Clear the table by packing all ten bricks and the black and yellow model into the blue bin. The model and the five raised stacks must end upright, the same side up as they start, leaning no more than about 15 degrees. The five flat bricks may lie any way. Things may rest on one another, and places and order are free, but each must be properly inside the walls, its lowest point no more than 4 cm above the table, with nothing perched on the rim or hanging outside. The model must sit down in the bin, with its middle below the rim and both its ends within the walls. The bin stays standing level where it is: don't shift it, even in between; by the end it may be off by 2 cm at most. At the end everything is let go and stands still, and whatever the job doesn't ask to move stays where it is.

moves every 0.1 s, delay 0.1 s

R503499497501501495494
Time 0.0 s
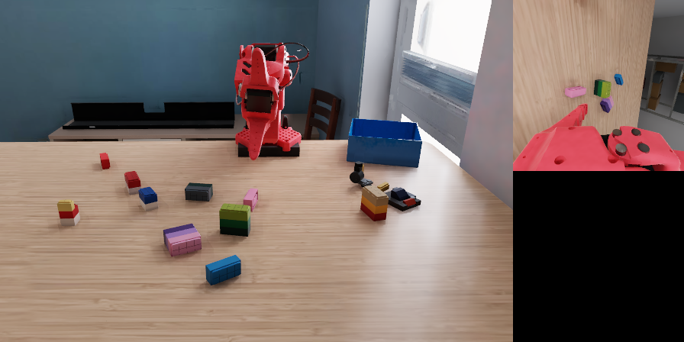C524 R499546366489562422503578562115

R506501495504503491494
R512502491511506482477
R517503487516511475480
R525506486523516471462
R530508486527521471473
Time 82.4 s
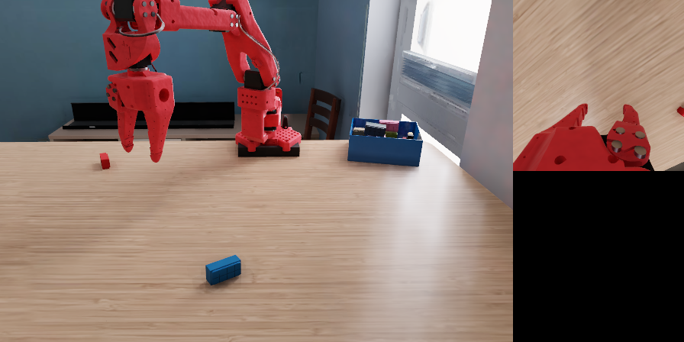C524 R464547366501600501577500437041

R451509553499527502500
R462516552499524502500
R473521548500521501500
R485516535500514500500
R491510523500509500500
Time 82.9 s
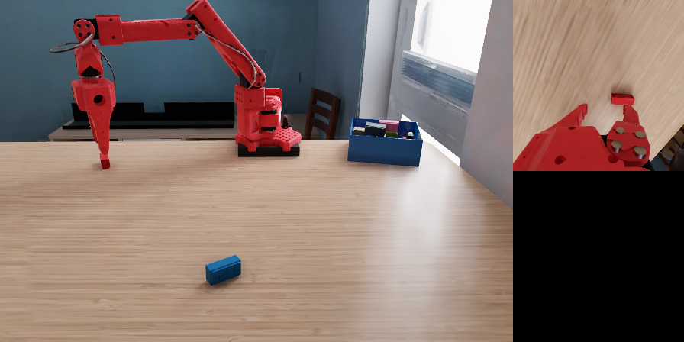C524 R445554391501600500543500410041

R495504510500504501500
R498501504
R499498500
R498497500
R498498500
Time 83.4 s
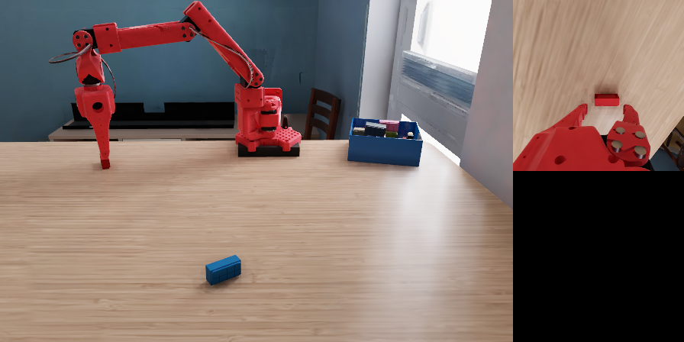C524 R443557395502600501538500408041

R498497500
R498498500
hold
R499503500
R498506500
R498507501
R501508501
R501508503
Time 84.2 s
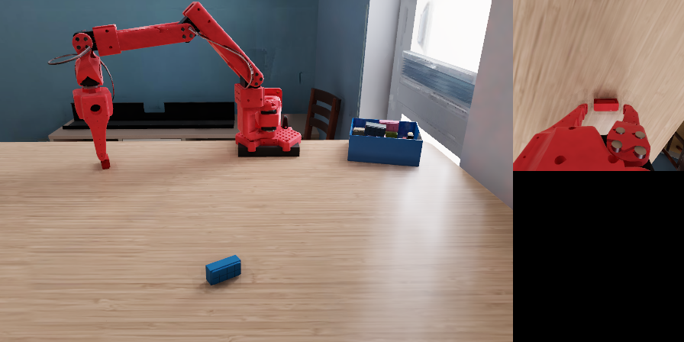C524 R442558395500600500539500408041

R500507505500501500500
R500505504500502500482
R500502502500501500482
R500497501500501500488
R500494501500501500492
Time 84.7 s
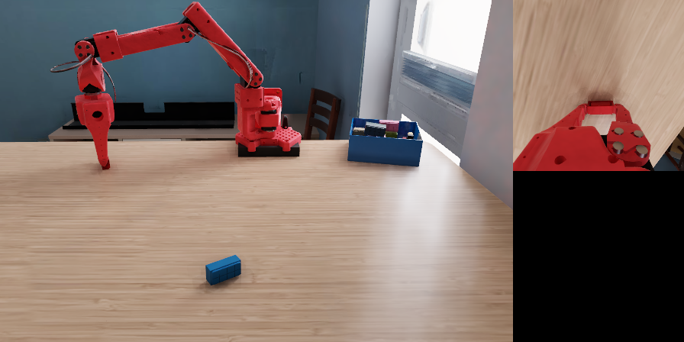C524 R442560396499600500538500407031

R500489500500500500492
R501483498500499500493
R503473487500493501490
R507467477500486501490
R517471459499474503490
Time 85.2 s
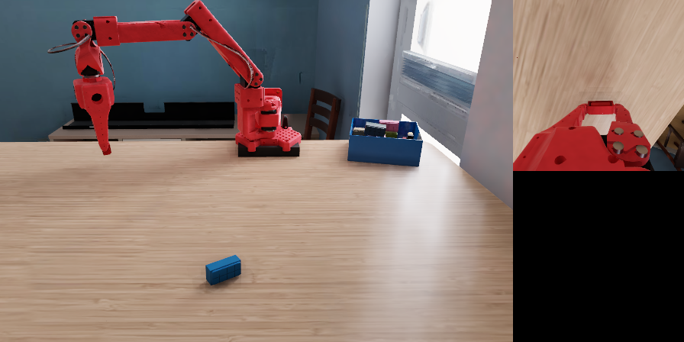C524 R444552394502600500543500410031

R526478447498465503490
R540488441500458501490
R546497442500456500490
R555500449501455500490
R560500457501455500490
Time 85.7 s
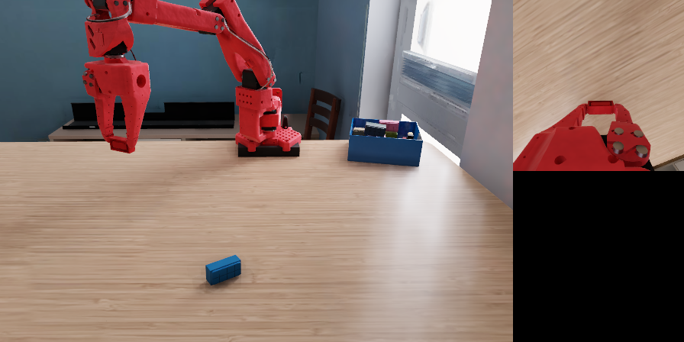C524 R462544367500600499591500458031

R565499466500455500490
R568500473500455500490
R571500483500454500490
R571500491499455500490
R571499501499455500490
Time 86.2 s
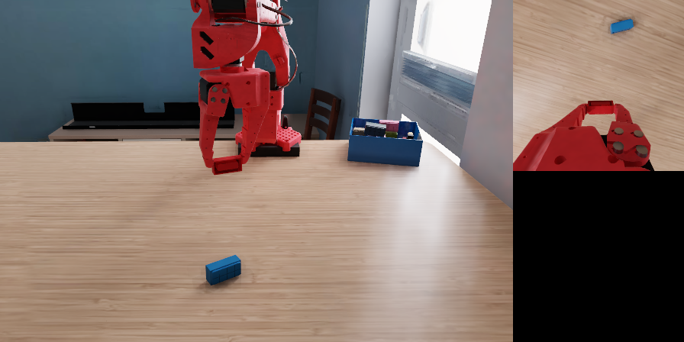C524 R496545353500600499592500539031

R570499509500455500490
R567499519500455500490
R564500525500455500490
R559500534499455500490
R555500540500456500490
